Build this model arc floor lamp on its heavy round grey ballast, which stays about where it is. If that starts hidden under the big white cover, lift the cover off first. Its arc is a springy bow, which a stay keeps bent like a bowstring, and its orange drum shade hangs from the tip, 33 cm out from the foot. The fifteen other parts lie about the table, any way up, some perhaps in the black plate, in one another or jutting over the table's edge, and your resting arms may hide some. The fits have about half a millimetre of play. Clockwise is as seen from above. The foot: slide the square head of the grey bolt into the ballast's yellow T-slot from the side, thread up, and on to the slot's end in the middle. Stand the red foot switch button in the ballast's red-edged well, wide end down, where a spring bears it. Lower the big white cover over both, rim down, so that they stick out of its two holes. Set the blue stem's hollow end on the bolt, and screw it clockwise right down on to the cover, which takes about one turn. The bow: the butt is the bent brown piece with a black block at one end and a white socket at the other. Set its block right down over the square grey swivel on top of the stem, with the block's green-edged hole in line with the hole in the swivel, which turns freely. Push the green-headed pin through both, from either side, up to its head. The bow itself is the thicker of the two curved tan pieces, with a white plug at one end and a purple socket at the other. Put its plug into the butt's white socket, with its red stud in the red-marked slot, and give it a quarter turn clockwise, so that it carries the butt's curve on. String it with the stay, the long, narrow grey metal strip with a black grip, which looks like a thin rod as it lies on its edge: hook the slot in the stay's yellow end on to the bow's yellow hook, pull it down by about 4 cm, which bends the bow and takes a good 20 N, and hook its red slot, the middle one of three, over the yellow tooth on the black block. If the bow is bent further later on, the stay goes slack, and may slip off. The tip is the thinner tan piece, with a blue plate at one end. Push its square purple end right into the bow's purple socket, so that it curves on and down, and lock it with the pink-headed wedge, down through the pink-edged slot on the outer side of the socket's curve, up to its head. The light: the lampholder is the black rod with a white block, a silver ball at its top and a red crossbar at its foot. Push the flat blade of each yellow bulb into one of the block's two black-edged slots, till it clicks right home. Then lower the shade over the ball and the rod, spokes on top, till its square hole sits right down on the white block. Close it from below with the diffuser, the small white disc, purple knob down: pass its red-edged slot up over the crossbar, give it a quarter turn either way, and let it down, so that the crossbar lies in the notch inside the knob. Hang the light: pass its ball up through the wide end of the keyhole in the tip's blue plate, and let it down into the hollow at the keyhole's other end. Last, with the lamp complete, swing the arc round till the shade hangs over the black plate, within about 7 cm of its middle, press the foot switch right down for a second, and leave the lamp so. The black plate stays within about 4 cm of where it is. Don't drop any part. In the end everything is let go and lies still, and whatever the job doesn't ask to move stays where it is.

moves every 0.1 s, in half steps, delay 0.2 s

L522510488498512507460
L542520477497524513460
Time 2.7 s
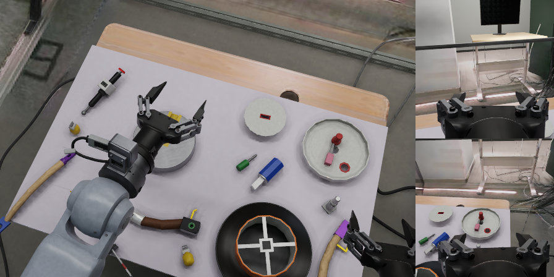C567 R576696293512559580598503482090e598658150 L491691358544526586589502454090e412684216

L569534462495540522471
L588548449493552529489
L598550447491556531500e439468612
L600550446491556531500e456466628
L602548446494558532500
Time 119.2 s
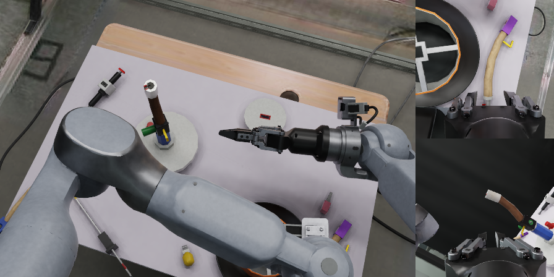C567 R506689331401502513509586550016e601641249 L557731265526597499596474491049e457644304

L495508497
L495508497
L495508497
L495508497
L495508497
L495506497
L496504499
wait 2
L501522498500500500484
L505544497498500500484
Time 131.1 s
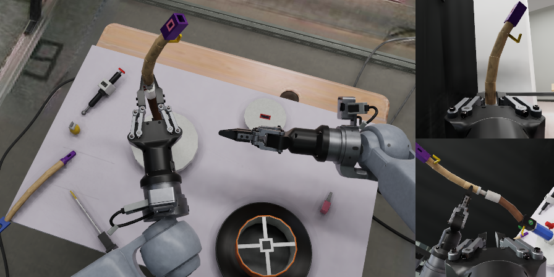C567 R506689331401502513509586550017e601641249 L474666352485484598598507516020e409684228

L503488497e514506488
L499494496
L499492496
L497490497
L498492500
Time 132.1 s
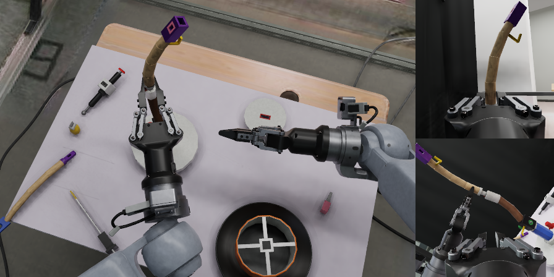C567 R506689331401502513509586550017e601641249 L474667351485484598598506516020e410684226

L500488502
L500488502
L500490502
L500490500
L500492500
L500494500
L500494500
L500494500
L500494500
L500494500
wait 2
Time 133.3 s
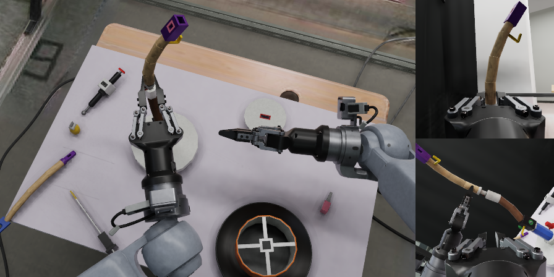C567 R506689331401502513509586550017e601641249 L474666351485483597598506516020e410684227

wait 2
L500506502500504500490
L501510504500508502490
L499516502
L498518500
L499526502
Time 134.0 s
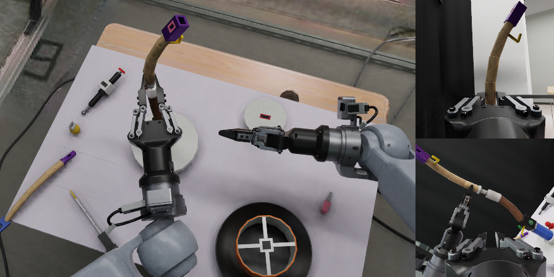C567 R506689331401502513509586550017e601641249 L474666352488482598599506513020e408683227

L497532503
L499528502
L500520500
L500512500
L500510500
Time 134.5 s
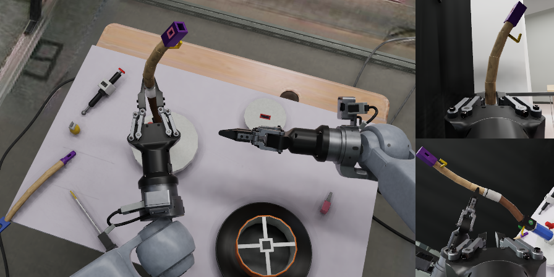C567 R506689331401502513509586550017e601641249 L473670353488482598599506513020e407683227

L502508500
L502508500
L500508500
L500508500
L502508500
L502508500
L500508500
L500508500
L502508500
L502508500
L500506500
L502506500497518503490
L502506501494536508490
L496502499496542509490
L495502497496542507490
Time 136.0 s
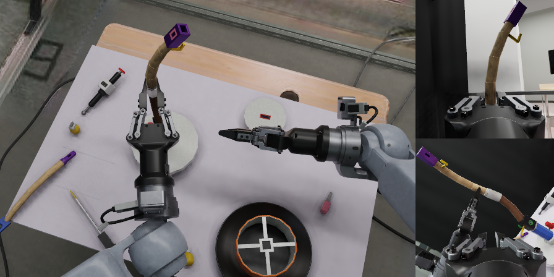C567 R506689331401502513509586550017e601641249 L474671353502484599600508499020e399677228

L495502497496542507490
L495502497496544509490
L496502499496544509490
L494504499496542509490e438400532
L494504499498540509490e452408532
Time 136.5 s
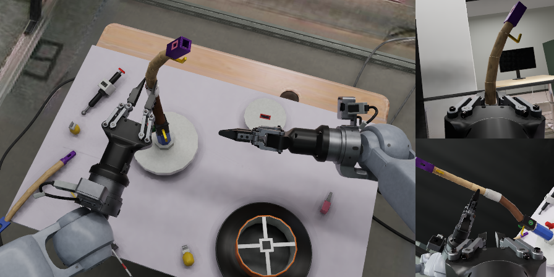C567 R506689331401502513509586550017e601641249 L475671352542488590590513459020e374653234

L492504502498540509490
L492506502496542509490
L493506504496542509490
L493506504498542509490e495474522
L491506504498542507490e504504516
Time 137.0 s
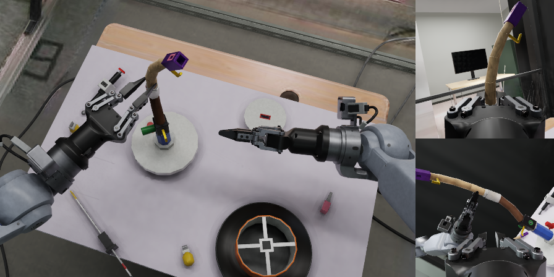C567 R506689331401502513509586550017e601641249 L476671351575494566566516427020e364633244

L489506507496540507490
L491506506496540507490
L493506506498540507490e530552530
L494506508498540507490e541564539
L494504510495540505490
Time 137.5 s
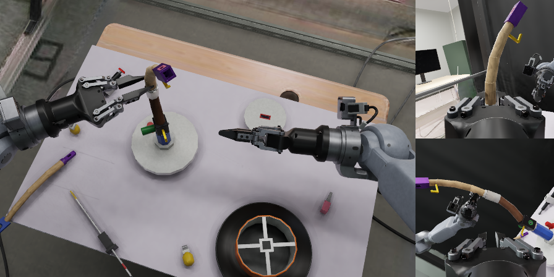C567 R506689331401502513509586550017e601641249 L475671350595501531530518406020e367635252

L496504509495540505490
L498504509497522503490
L499504511
L499504502
L500504502
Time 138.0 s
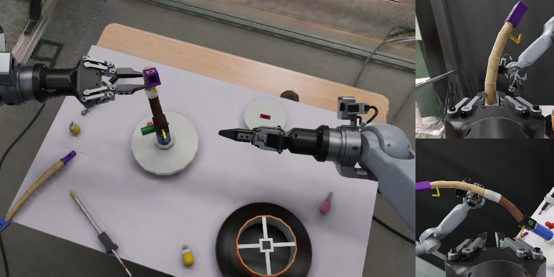C567 R506689331401502513509586550017e601641249 L475671350600506506505517402020e376645262

L500504500
hold
hold
L500504500
L500504500
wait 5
L500502500500500500519
L500500500500500500519
L498500500500500500516
L498496500500500500505
L487496499
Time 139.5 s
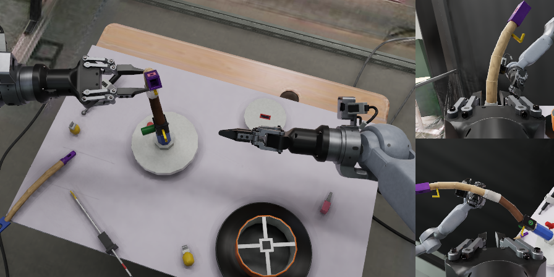C567 R506689331401502513509586551017e601641249 L474672351600505506505516401037e376645262

L477494499
L455492501
L440490500
L433500494504502507513
L433510486505504513513e476458496
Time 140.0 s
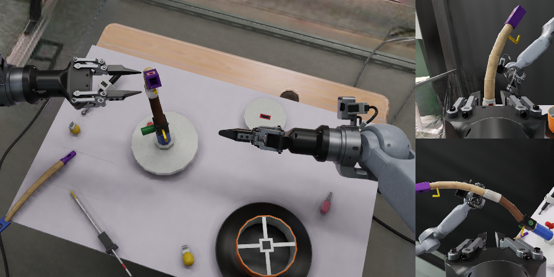C567 R506689331401502513509586551017e601641249 L467671350600505505505515401037e374642261

L445526468510510524509e471444493
L458548448513516534500
L476564428517522545500
L486576417519524553500
L492574407520528555500
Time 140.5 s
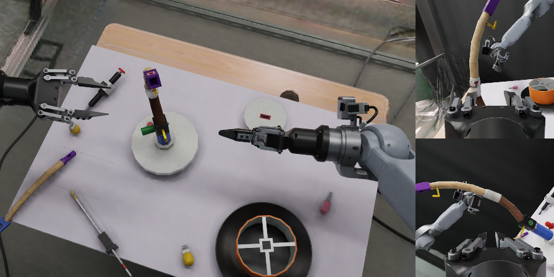C567 R506689331401502513509586551017e601641249 L454683340595531497490524403050e368628259

L494576402520530555500
L497576404520528555500
L497574404517528553500
L499562412513526546500
L502552425513522538500
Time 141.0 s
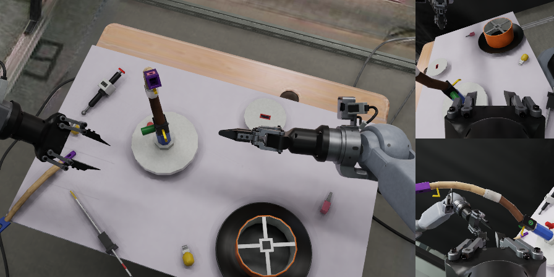C567 R506689331401502513509586551017e601641249 L449705319564576489455526414050e362609256

L500548434513520536500
L502548434511520534500
L503554429513522538500
L503560421515522544500
L510554423512520538500
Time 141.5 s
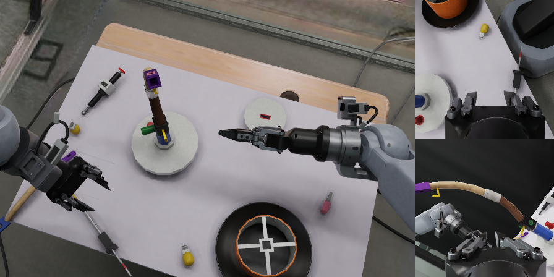C567 R506689331401502513509586551017e601641249 L445721303529596493434514427050e363609256

L515546435510520531500
L510530456507514521500
L512518466505510513500
L505506488504504507500
L509500494
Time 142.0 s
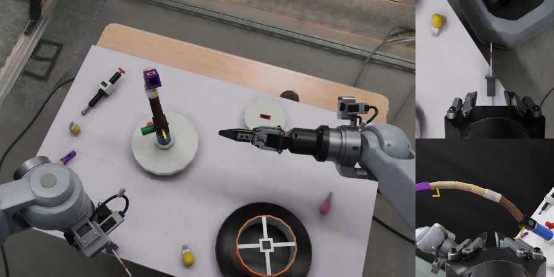C567 R506689331401502513509586551017e601641249 L444733290500600500422500437050e365627255

L501496504
L501498504
L501498504
L501496504
L503496503
L503496503
L503496503
L500498502
L500498502
L500498502
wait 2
L502518500502500500489
L503540497502500500489
L500550490498500500492
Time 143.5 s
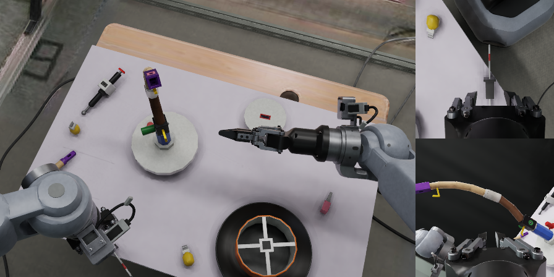C567 R506689331401502513509586551017e601641249 L445734290500600501422500437047e366631255

L499548494
L498540499
L499534496
L499524496
L499516496
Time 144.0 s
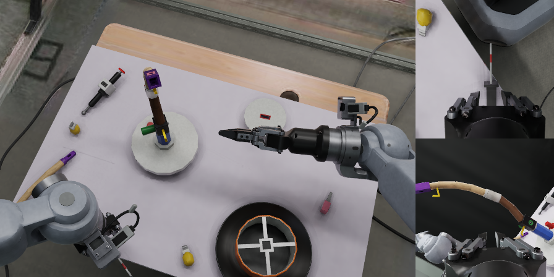C567 R506689331401502513509586551017e601641249 L445744289500600500422500437040e368636254

L500510498500500500461e499496504
L500506500500500500461
L498502500500500500473
L499500502500500500483
L498500500500500500483
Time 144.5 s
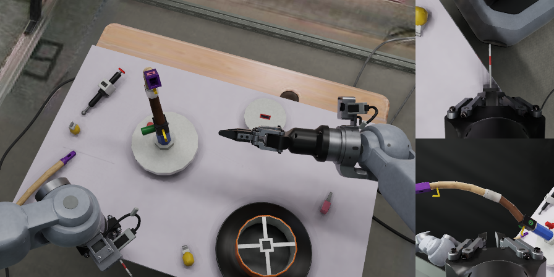C567 R506689331401502513509586551017e603641247 L445746288500600500422500437018e368636255

L498500500500500500483
R502498481504510493500 L498480500
R501498461509518487500 L500460498
R499488436511522485500 L507442504505504497490
R490486426512522483500 L512436507511508493490
R489482414516526482500 L520444505519514487490
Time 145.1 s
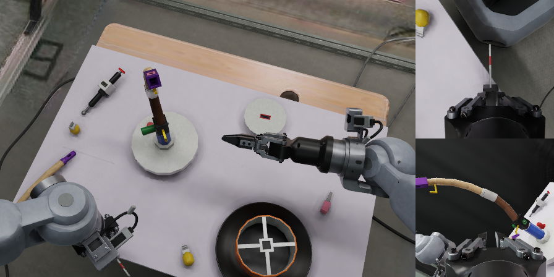C567 R507690326404511526524581553017e611638236 L445740288501600501422501438018e366630255

R490484410518530479500 L528454503525520484490
R487484406516528480500 L527468500525522484490
R486484409514526480500 L527478500527522483490
R487486429511518487500e515498428 L515490494517516487490
R487488448506510492500e506504451 L510496489511512493490
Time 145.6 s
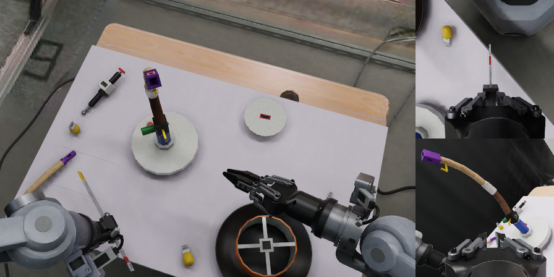C567 R508689308420524555556564553017e624632212 L452729292518596523415526455018e363614255

R497492470505512495500 L506496499511510495490
R497494472507512494500 L507496496509508494490
R497498462506514490500 L508496500511508493490
R497498455507516488500 L511496501514512490490
R494494450507516488500 L516492504523518486490
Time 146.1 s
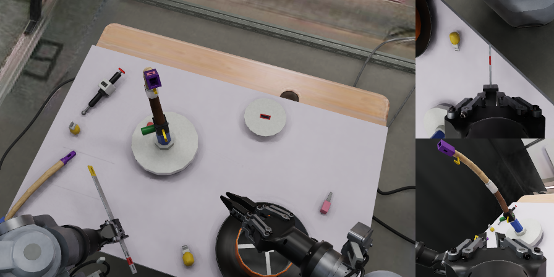C567 R507687299429527566567555550017e627631201 L455727292527591531413537466018e362605256

R495496448507516488500 L516490508529522483490
R494496467503508495500 L515492511536530479490
R494500485 L511492520544534477490
L501498520546532478490
L498498527548532476490
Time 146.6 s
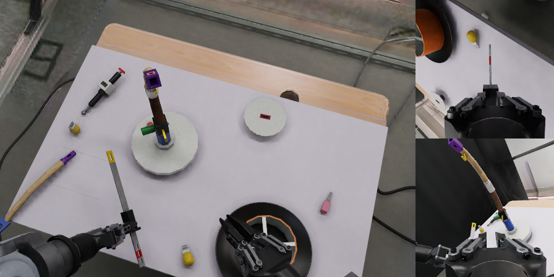C567 R506686290438528573576547545017e627631196 L462722297553570547419559503018e363602257

L498496525548528476490
L495492528551524475490
L523464511553516472490
L545440499553508472490
L567414506550512477490
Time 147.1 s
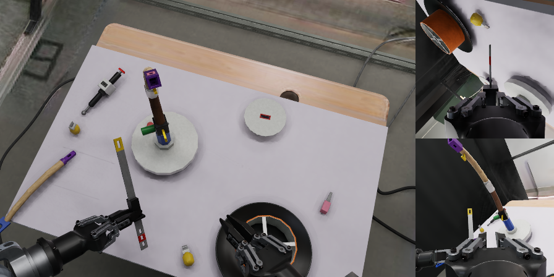C567 R507687290439529574576547545017e627631196 L467716303579529554442563552018e362615251

L564404527548512486490
L563400554546522495490
L560402568542530502490e509528504
L535420576534526506490e509524504
L514436573524516504490
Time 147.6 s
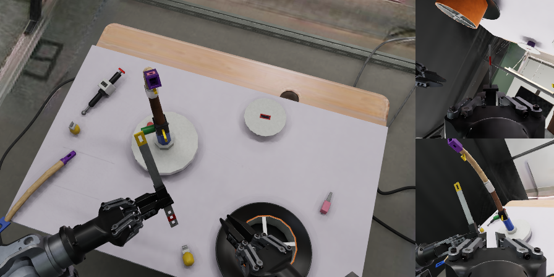C567 R507687290439529574576547545017e627631196 L485693308591500541463541583018e362630239

L505462552513510503490
L499472539509506502490e506520501
L497488521e506518490
L497494511
hold
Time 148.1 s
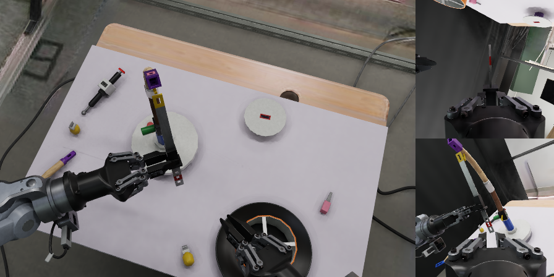C567 R507687290439529574576547545017e627631196 L487683320595497532470530591018e364634241

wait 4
L501500504
L499502506
L499500506
L499502506500498498490e506522482
L499502506e507526480
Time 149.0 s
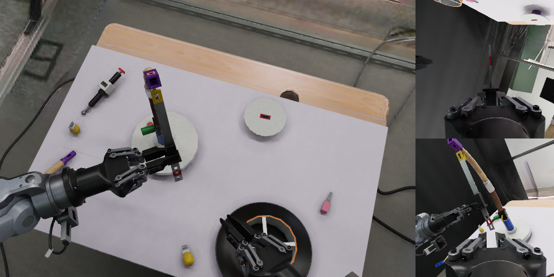C567 R507687290439529574576547545017e627631196 L486683321595498533470530591018e364636240

L498500509
L498500509
L499500506
L499502504e505516488
L499504504e507518486
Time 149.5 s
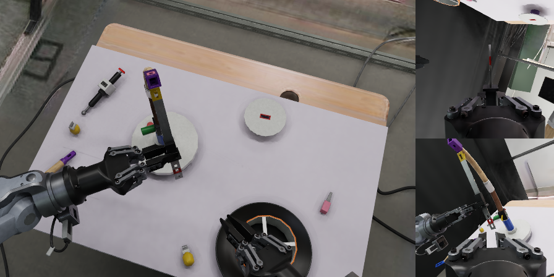C567 R507687290439529574576547545017e627631196 L486684322594497533469530590018e365639237

L498502507
L498502507
L499500504
hold
hold
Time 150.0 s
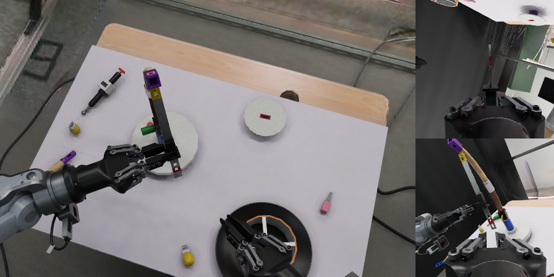C567 R507687290439529574576547545017e627631196 L486685323594497533469530590018e366641236

hold
L498504507502500501490
L495510514507500502490
L494512516509500502490
L494512516509500502490
L494512516509500504490
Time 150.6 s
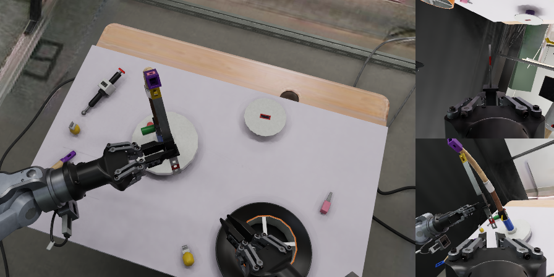C567 R507687290439529574576547545017e627631196 L485686325594497533469526591018e367644236

L494512518509500504490e515526492
L494512516509500502490e516530490
L493510520509498502490
L489518521514498505490
L488526519516498506490
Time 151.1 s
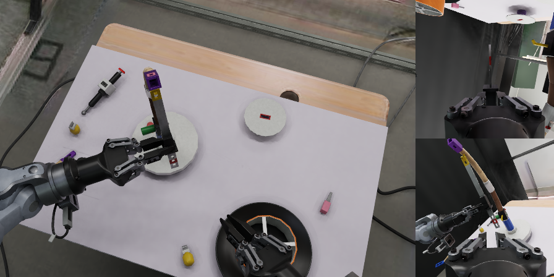C567 R507687290439529574576547545017e627631196 L484689329595497532469518593018e371649236

L490532519516498508490
L488536519516498508490e526540489
L486538518516498508490e532546486
L483540523515496509490
L483542523515498511490
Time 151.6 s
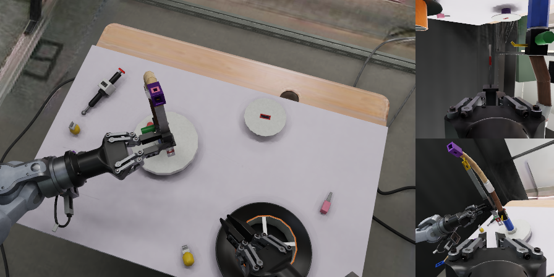C567 R507687290439529574576547545017e627631196 L483694333595495531469499595018e375656236

L482546519515498511490e532536494
L486542510506498507490e524530488
L487532505497496505490
L488528503495498505490
L489528499495498505490
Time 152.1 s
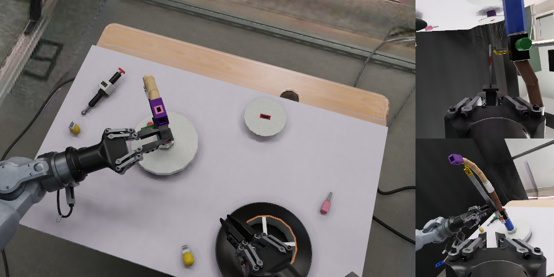C567 R507687290439529574576547545017e627631196 L482696337595495531468486594018e381663235

L489528499493498506490
L491528498493498506490
L491528498495498503490
L491528498495498503490
L491528498495498505490
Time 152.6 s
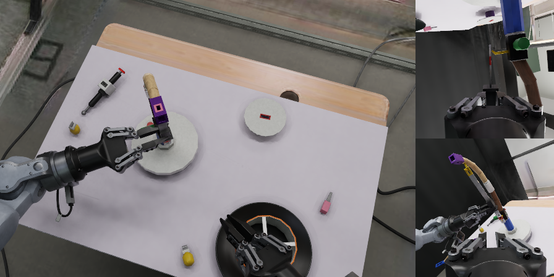C567 R507687290439529574576547545017e627631196 L482696337595495531468486594018e381663235

L489528499493500506490
L489528499493500506490
L490528500495498505490
L490528500495498503490
L491528498495498503490
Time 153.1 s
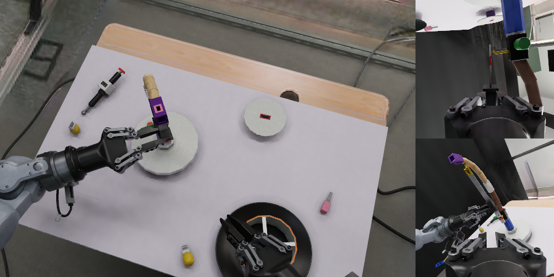C567 R507687290439529574576547545017e627631196 L482696337595495531468486594018e381663235

L491528498493498506490
L491528498493498506490
L491528496495500505490
L491530498495498505490
L489530499495498505490
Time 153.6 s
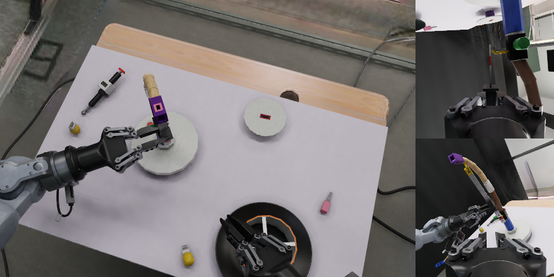C567 R507687290439529574576547545017e627631196 L482696337595495531468486594018e381663235

L491528498495498503490
L491528496493498504490
L491528498493498504490
L491528498493500506490
L491528498495500505490
L489528499495498505490
L489528499495498503490
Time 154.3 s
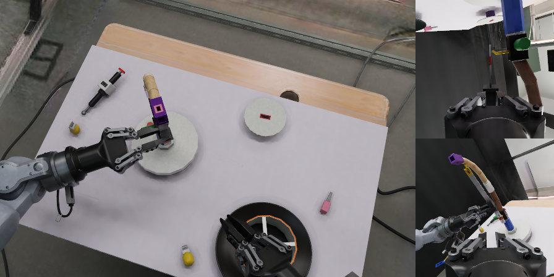C567 R507687290439529574576547545017e627631196 L482696337595495531468486594018e381663235

L491528498493498504490
L491528498493498506490
L491528498495498505490
L491528496495500505490
L491528498495498505490
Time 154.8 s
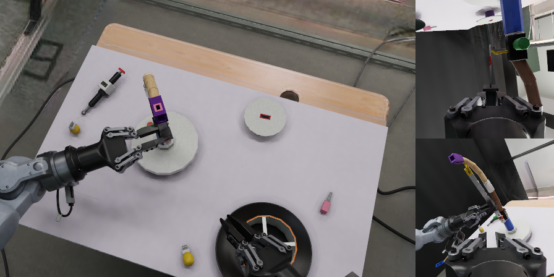C567 R507687290439529574576547545017e627631196 L482696337595495532468486594018e381663235

L490528500495498503490
L491528498493498504490
L491528498493498506490
L491528498493498506490
L491528496495500505490
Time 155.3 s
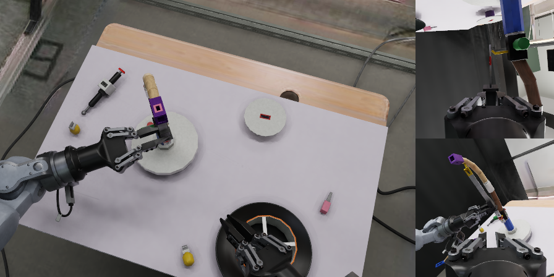C567 R507687290439529574576547545017e627631196 L482696337595495532468486594018e381663235

L491528496495500505490
L489528499495498503490
L490528500495498503490
L490528500493498506490
L492528500493498506490
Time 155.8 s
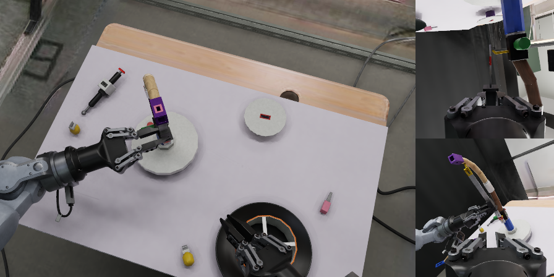C567 R507687290439529574576547545017e627631196 L482696337595495531468486594018e381663235

L491528498495498505490
L491528496495500505490
L491528496495500503490
L491528498495498503490
L492528500493498504490
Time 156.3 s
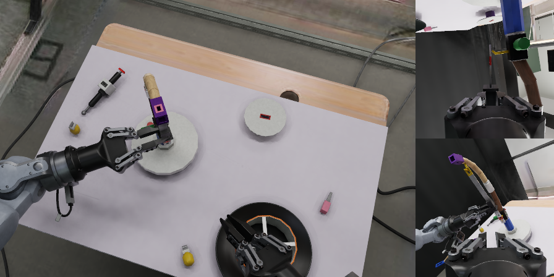C567 R507687290439529574576547545017e627631196 L481696337595495531469486594018e381663235

L491528498493498506490
L491528498493498506490
L491528496495498505490
L491536496495500505490
L491542496495500505490
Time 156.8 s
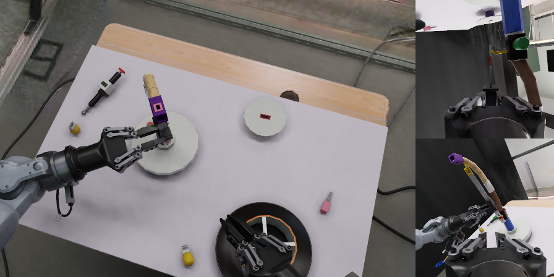C567 R507687290439529574576547545017e627631196 L481696337595495532468486594018e381664235

L489546497493498506490e521524485
L489550497493498506490e526528479
L485550499491496506490
L484550500492498508490
L484548500494498508490e519518487
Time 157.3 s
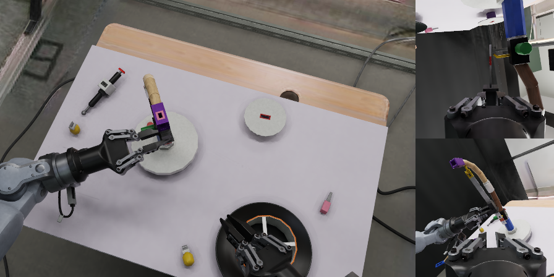C567 R507687290439529574576547545017e627631196 L482699336595494531469485594018e385667233

L486546501494498508490e525524484
L485542506493496506490
L483540506496496507490
L484540504496498507490
L484538504496498507490e520518489
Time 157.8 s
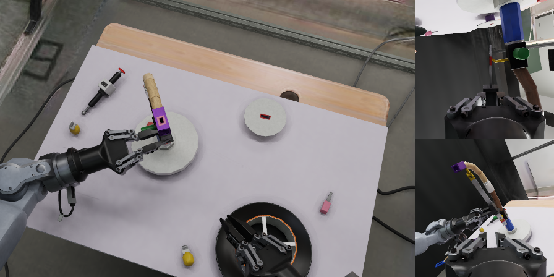C567 R507687290439529574576547545017e627631196 L481700337595495531469483594018e389671232

L483536504496496507490e521518485
L479536507494494508490
L480534509494496508490
L482530511496496507490
L481528513498496507490e513510495
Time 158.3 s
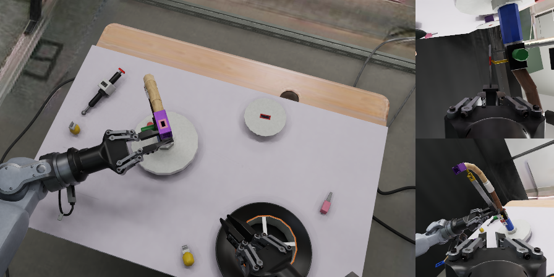C567 R507687290439529574576547545017e627631196 L481700337595495530470481593018e392673231

L481524513499496506490e515512494
L481518515497494505490
L483512515497494503490
L484514512497494503490
L484516512497494503490
